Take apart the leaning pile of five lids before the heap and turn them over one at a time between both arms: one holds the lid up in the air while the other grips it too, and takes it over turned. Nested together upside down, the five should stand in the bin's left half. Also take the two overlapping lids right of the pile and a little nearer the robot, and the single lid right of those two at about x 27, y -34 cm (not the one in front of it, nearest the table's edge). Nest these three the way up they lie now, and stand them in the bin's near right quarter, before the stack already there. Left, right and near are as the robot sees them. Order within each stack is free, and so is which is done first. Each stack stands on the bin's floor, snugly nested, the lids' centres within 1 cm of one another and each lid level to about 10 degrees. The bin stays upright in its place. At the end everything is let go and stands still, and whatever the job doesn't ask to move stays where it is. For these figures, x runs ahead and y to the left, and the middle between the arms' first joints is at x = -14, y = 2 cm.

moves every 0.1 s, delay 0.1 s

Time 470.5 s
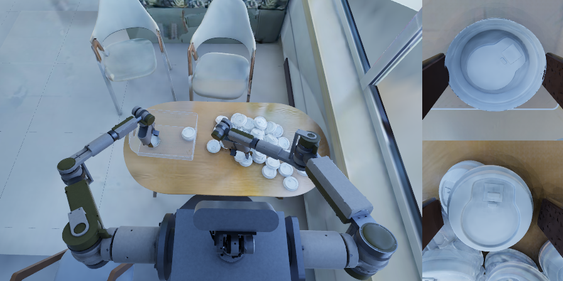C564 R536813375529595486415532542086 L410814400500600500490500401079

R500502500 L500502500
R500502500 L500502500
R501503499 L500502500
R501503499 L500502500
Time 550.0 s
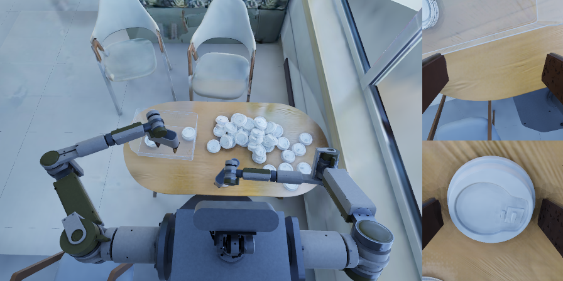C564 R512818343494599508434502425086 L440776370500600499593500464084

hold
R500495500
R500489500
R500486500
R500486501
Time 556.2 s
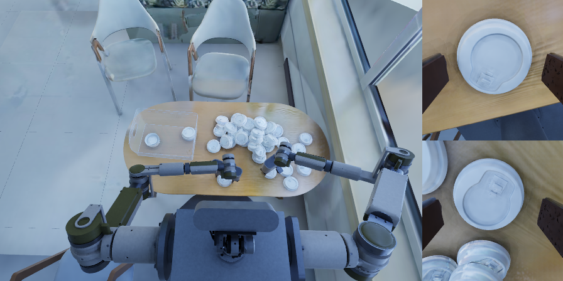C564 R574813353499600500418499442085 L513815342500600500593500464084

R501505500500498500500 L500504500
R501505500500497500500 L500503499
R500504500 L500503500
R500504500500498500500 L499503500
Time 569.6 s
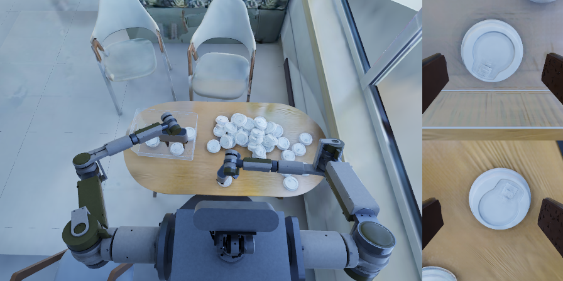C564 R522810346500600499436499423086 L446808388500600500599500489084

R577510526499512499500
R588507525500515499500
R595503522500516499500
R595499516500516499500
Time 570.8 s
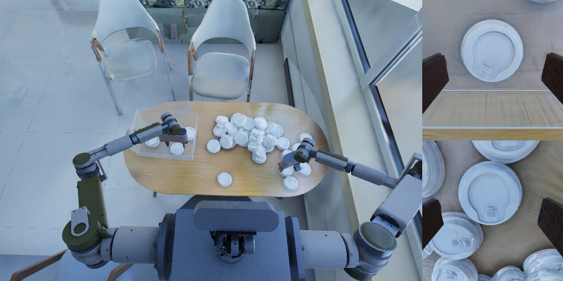C564 R598809356500600501408500460086 L446808388500600500599500489084

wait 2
L503496494
L509485479
L513473462
L513466451
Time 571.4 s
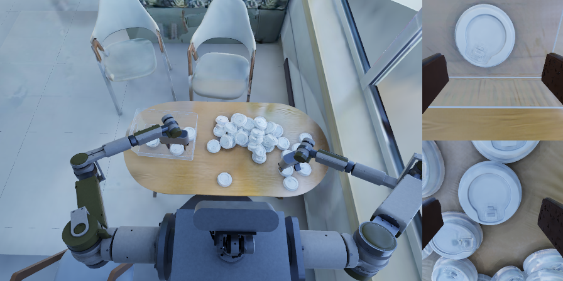C564 R598809356500600501408500460086 L449803381500600500599500490084

L510465447
L505470453
L501481470
L500493489
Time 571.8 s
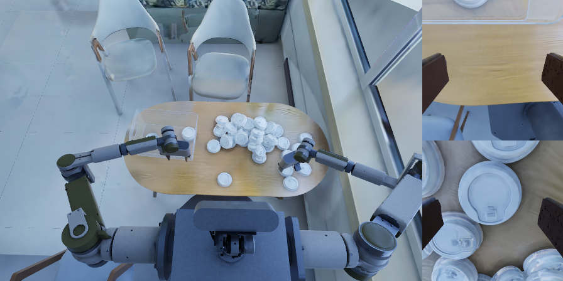C564 R598809356500600501408500460086 L452790361500600500599500489084

L500499498
hold
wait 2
L506503501
L522513502500503501500
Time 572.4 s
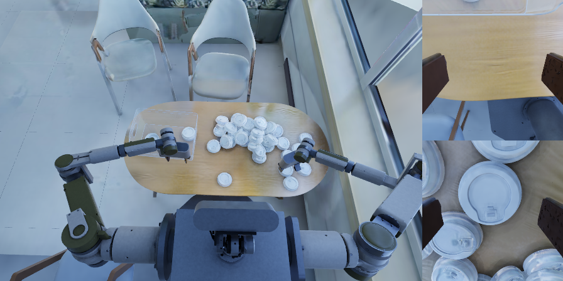C564 R598809356500600501408500460086 L452789360500600500599500490084

L544525500500507501500
L565534495499509501500
L579536487499511500500
L589534477499511499500
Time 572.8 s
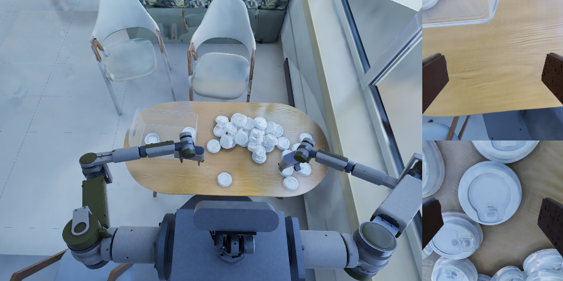C564 R598809356500600501408500460086 L477802358499600500597501478084

L589529470499510499500
L582521466500510499500
L565513469500508499500
L539506479500504499500
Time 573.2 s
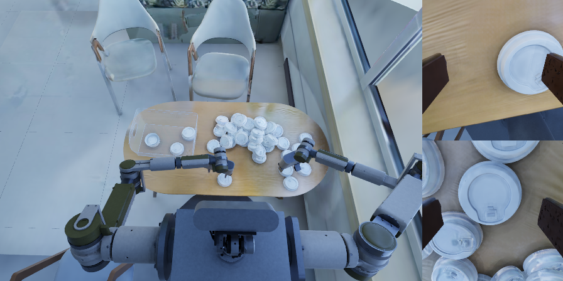C564 R598809356500600501408500460086 L510812345500600500594500465084

L515502492
L503501498
hold
hold
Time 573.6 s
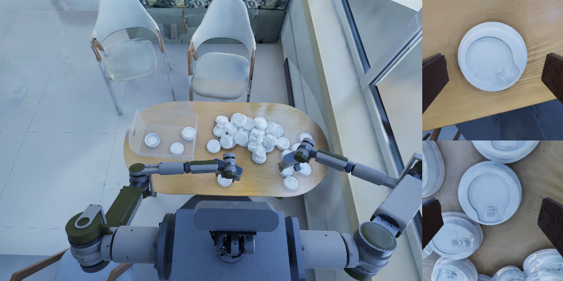C564 R598809356500600501408500460086 L513812343500600500593500464084

hold
R500503499 L500502500
R500507499500499500500 L499504500
R501508500500498500500 L499504499
R502507499500498499500 L499504499
R501506499500498499500 L499505500
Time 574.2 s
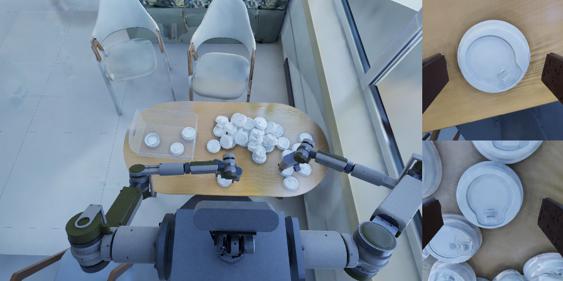C564 R598811356499600501409500459086 L513814342500600500593500464084

R500506500500498500500 L499504500
R500506500500498500500 L499503499
R500505500499498500500 L499503499
R500504500499498500500 L500503500
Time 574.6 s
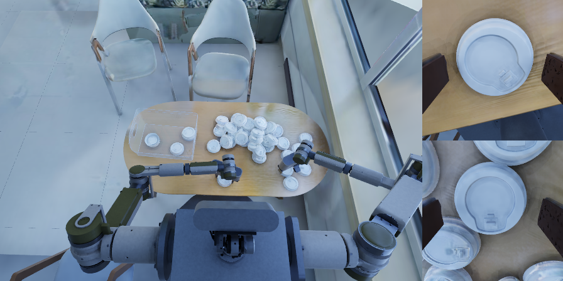C564 R598814356500600500410500456086 L513816342500600500593500464084

R500504500500498500500 L500503500499501500500
R500504499500498500500 L500503500
R500504499500498500500 L500503500
R500503500 L500502499
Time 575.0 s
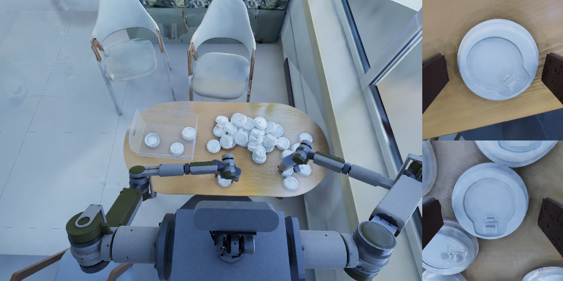C564 R598816356500600500412500453086 L512817343500600500593500464084

R500503500 L500502500
R500503500 L500502500
R500502500 L500502500
R500502500 L500502500
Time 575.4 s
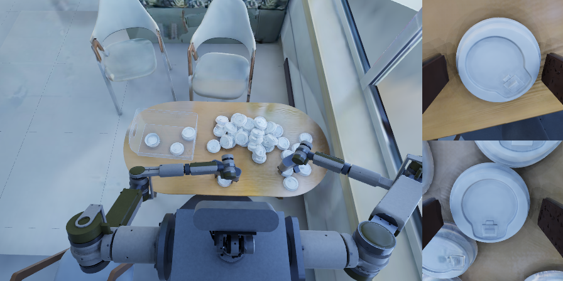C564 R598817355500600500412500453086 L512818343500600500593500464084

R500502500
R500502500 L500502499
R500503500 L500502500
R500503500 L500502500
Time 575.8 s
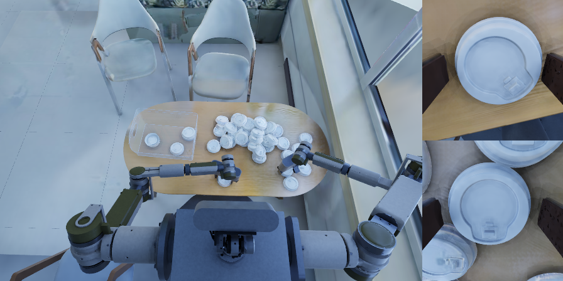C564 R598818355500600500412500453086 L512819343500600500593500464084

R500502501 L500502500
R500502501 L500502500
R500502500 L500502500
R500502500 L500502499
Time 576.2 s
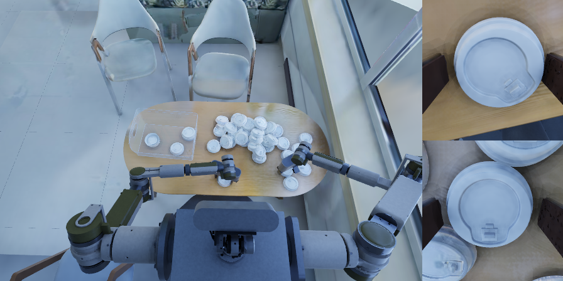C564 R598819356500600500412500453086 L512819343500600500593500464084

R501502500 L500502499
hold
hold
hold
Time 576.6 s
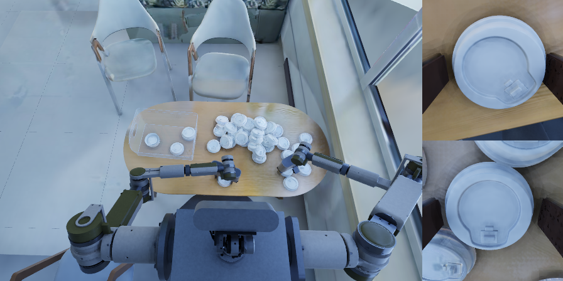C564 R598819356500600500412500453086 L512820342500600500593500464084

hold
R500500500500499500460 L500500501500500500460
R500500500500499500460 L500500501500500500460
R500500500500500500460 L500500500500500500460
R500500500500500500460 L500500500500500500460
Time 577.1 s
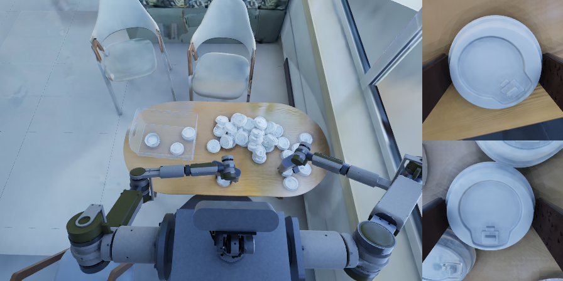C564 R598819356500600500412500452074 L512820342500600500593500463076

R500500500500500500460 L500500500500500500460
R500495500 L500495500
R500490499 L500490500
R499489498 L500488500
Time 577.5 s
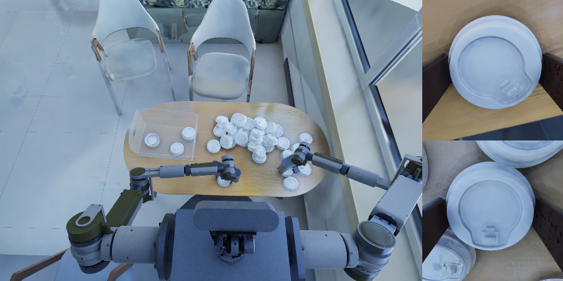C564 R598818355500600500412500452074 L512819342500600499593500463076

R500489497 L500488500
R500488496 L500488501
R500488497 L500488501
R500489497 L500488501
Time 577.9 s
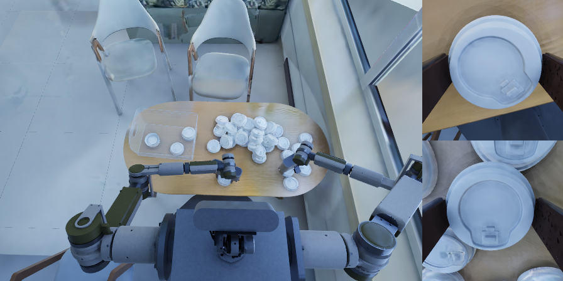C564 R598813354500600500412500452074 L513813342500600499593500463076

R500489497 L500488501
R500490497 L500489500
R500491497 L500491500
R500493498 L500493501
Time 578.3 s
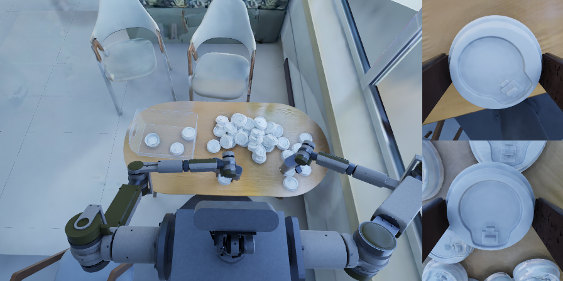C564 R598809353500600500412500452074 L513809342500600499593500463076

R500495499 L500495501
R500496499 L500496500
R500497499 L500497500
hold
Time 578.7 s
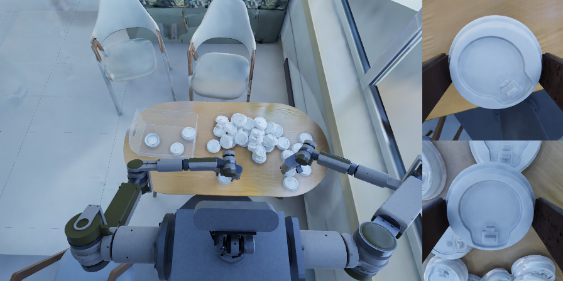C564 R598807352500600500412500452074 L513807342500600499593500463076

hold
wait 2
L492497505500499500490
L470487519500497501490
L444472535500494502490
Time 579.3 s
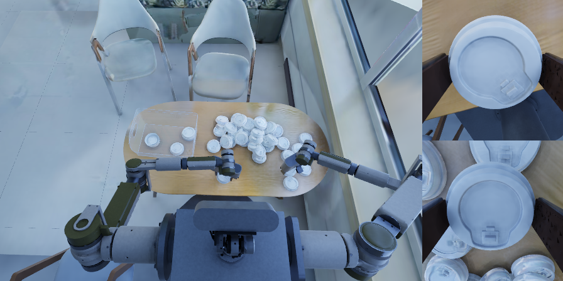C564 R598807352500600500412500452074 L508804345500600499594500465076

L425456543501492503490
L415442543501490502490
L413432534501489500490
L419429522501489499490
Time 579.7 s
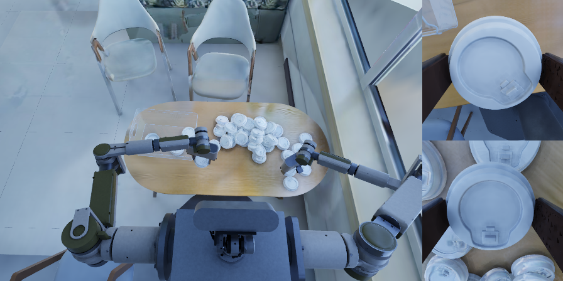C564 R598807352500600500412500452074 L479784360498600499597502476076

L433435510501490499490
L450449502502492498490
L471469500502495498490
L489489500
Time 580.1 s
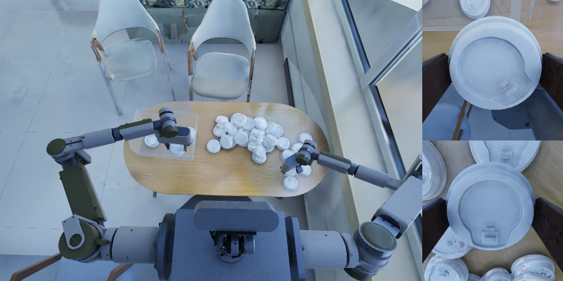C564 R598807352500600500412500452074 L453761364500600500599500488076

L498498500
hold
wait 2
L501506505
L503522518499500498490
